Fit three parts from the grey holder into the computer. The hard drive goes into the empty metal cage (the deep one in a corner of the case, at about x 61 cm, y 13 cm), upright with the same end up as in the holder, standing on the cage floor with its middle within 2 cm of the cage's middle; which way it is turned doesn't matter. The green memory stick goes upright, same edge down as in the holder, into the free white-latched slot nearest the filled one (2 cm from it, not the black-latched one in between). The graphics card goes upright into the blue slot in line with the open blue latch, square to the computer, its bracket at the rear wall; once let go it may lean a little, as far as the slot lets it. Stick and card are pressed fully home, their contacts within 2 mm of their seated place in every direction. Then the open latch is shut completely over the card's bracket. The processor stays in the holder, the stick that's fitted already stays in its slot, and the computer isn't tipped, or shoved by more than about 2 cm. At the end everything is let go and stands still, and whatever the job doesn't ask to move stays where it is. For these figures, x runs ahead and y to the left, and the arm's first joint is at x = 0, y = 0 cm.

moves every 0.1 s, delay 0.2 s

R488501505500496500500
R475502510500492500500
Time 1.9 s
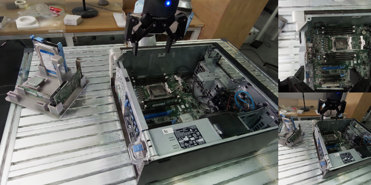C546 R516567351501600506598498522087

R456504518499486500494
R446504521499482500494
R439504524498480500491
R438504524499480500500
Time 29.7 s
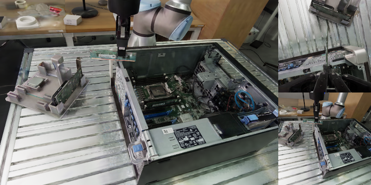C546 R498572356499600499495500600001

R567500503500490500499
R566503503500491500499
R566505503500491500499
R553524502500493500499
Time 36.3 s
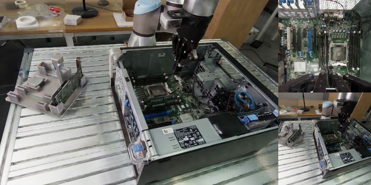C546 R538580356499600502477498597003

R452499500501532501500
R452500500501532501500
R451500500501532501506
R451500500501533502506
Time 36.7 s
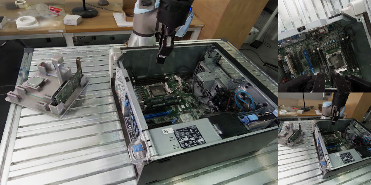C546 R522574356499600503513497599010

R451500500501532502509
R452500500501532501500
R452500500500532501507
R452500500501533501500
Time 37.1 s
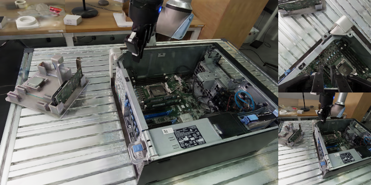C546 R505574356498600504551497586017

R452500500501532501506
R450499499501532501500
R452500500501532501506
R452500500501532502500
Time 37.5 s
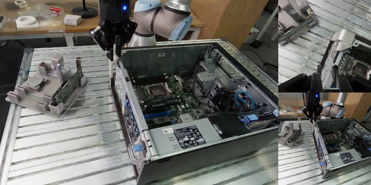C546 R488574356500600506581497559024

R452500500501532502507
R451500500500532502500
R451502499500533501506
R451504499500532501500
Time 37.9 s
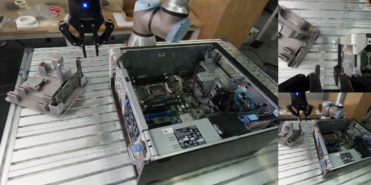C546 R471574357500600507597498522031

R454519499501530501505
R458532500500527502500
R473541500500518501500
R487539500500509501500
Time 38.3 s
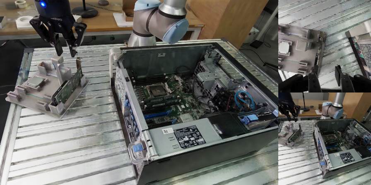C546 R454578356502600507599499483036

R498524500
R499511500
hold
hold
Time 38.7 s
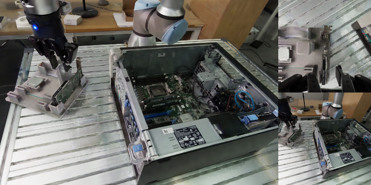C546 R449590357502600507596500472037

R499510500
R498520500
R499531500
R499534500
R499537500
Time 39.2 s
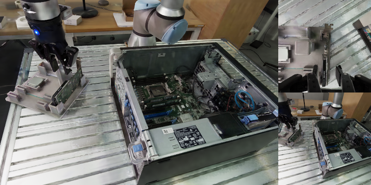C546 R449594356502600507596500472037

R499537500
R499530500
R500523501
R500512501
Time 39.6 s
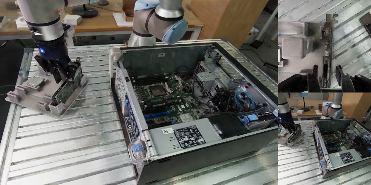C546 R449607356502600507596500472037

R500506501
hold
hold
R499500500499500500463
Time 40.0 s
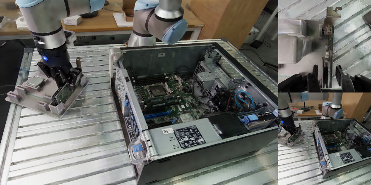C546 R449611356502600507596500472037

R499500500499500500463
R500500500499500500464
R500499499500500500481
R501499500500500500485
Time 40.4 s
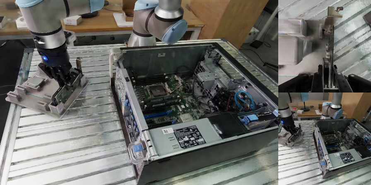C546 R449611357502600506596500472017

R500499500500500500485
R500500501500500500485
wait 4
R500490500
R500480500
R500466499
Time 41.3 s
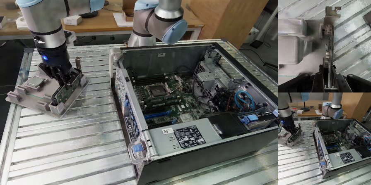C546 R449611356501600506596500472015

R500461499
R500448499
R500439500
R500432499
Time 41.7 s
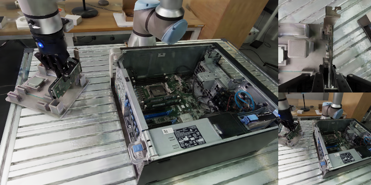C546 R449599357502600506596500472015

R500432499
R512440497500492500490
R523447495500483499490
R537469492499473499490
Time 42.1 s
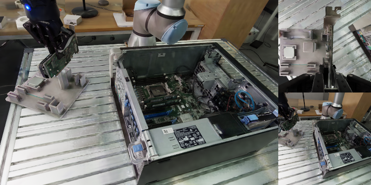C546 R449576356501600506596500472015

R541484491499469499490
R547498491499467499490
R546499490499467499490
R546500491499468499490
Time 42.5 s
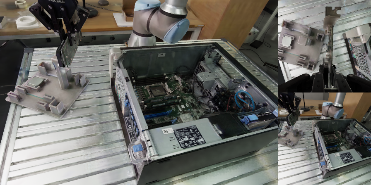C546 R461565354501600506600499504015

R545500490499467499490
R545500490499467499490
R545500490499467499490
R546500490499468499490
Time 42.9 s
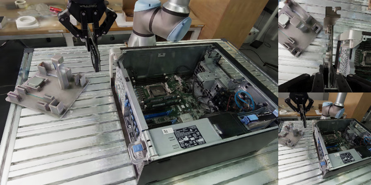C546 R477565351500600505590498543015

R546499490499467500490
R546499490499467499490
R545499490498467499490
R545500490499468499490
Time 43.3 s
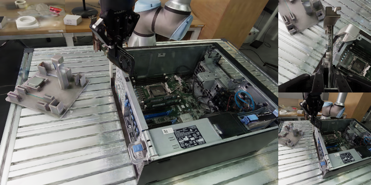C546 R494565347499600504565498576015

R546500490499467499490
R546500490499467499490
R545500490499467499490
R545501490498467499490
